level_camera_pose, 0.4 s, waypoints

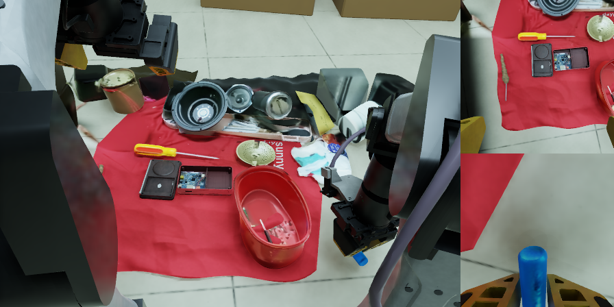R 218 511 360, -6 100 -3, 94 6 35, 17. L -134 225 431, 3 87 50, 100 2 -9, 94. Camera 551, 2 66 76, 100 -3 0
R554628340494600497594506535017 L466556358503587550600502491094

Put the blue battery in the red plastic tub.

R540606351493600504561502580000
